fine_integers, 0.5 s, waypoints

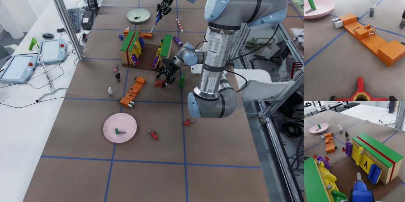R 378 -227 240, 46 62 -64, 71 -69 -15, 26. L 361 232 18, 60 37 -71, 52 -86 0, 87. Camera 377 1112 1026, 3 -58 -82, -100 -4 0
37822,-22685,23992,-23257,-8892,-9928,2636,36080,23250,1815,-26233,-7314,-10864,8709

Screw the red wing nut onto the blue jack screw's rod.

37821,-22686,23998,-23229,-9044,-9914,0,36459,23615,1545,-26290,-7290,-10791,8358
